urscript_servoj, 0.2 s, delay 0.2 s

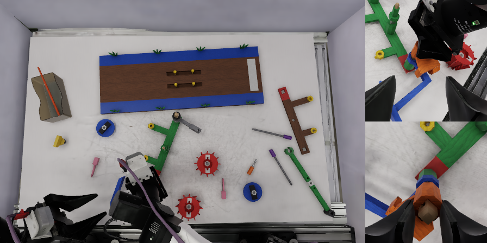R joints 66 113 98 -53 19 38, 216 87 117, 46 20 -87, 41 -91 1, 26. L joints 24 40 43 -50 75 24, 176 208 234, 54 -82 -20, -73 -57 37, 48. Camera 310 -6 841, 13 -1 -99, 0 -100 1
servoj([1.1485, 1.9809, 1.7157, -0.9226, 0.3387, 0.6628]) # right
rq_move(178) # right
servoj([0.4136, 0.6968, 0.7438, -0.8733, 1.3107, 0.4211]) # left
rq_move(113) # left

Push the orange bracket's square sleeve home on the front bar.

servoj([1.1468, 1.9688, 1.6528, -0.8481, 0.3398, 0.6628]) # right
rq_move(182) # right
rq_move(111) # left
